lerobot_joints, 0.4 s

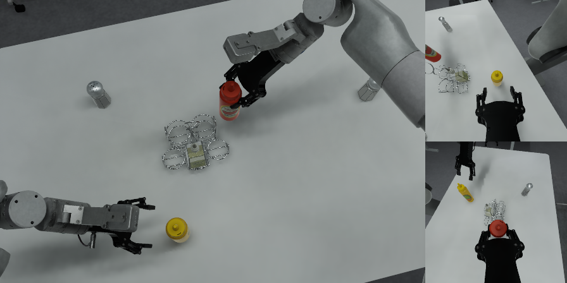R joints 83 33 -97 -52 48 -5 77, 502 -101 207, -17 69 -71, 97 24 0, 40. L joints -48 67 70 -106 -29 4 -65, 286 134 154, -19 -68 -71, -96 28 0, 69. Camera 172 23 1030, 28 -7 -96, -24 -97 0
{"right_j1.pos": 82.9, "right_j2.pos": 32.8, "right_j3.pos": -97.5, "right_j4.pos": -52.2, "right_j5.pos": 48.0, "right_j6.pos": -5.2, "right_j7.pos": 77.2, "right_grip.pos": 57, "left_j1.pos": -48.1, "left_j2.pos": 67.0, "left_j3.pos": 69.8, "left_j4.pos": -105.7, "left_j5.pos": -29.1, "left_j6.pos": 4.2, "left_j7.pos": -64.9, "left_grip.pos": 98}

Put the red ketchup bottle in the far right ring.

{"right_j1.pos": 83.1, "right_j2.pos": 30.8, "right_j3.pos": -97.6, "right_j4.pos": -55.3, "right_j5.pos": 48.2, "right_j6.pos": -1.7, "right_j7.pos": 73.5, "right_grip.pos": 48, "left_j1.pos": -48.1, "left_j2.pos": 66.9, "left_j3.pos": 69.8, "left_j4.pos": -105.7, "left_j5.pos": -29.1, "left_j6.pos": 4.2, "left_j7.pos": -64.9, "left_grip.pos": 99}
